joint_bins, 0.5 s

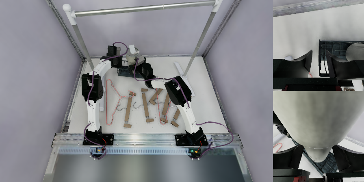R joints 34 136 90 46 0 -1, 551 74 118, 82 57 -2, 57 -82 0, 91. L joints -10 132 113 -27 -2 -2, 582 208 74, 67 -9 -74, -12 -99 1, 45. Camera -109 21 864, 49 3 -87, 1 -100 -3

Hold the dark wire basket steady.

128 89 65 155 128 128 255 128 109 125 130 128 129 126
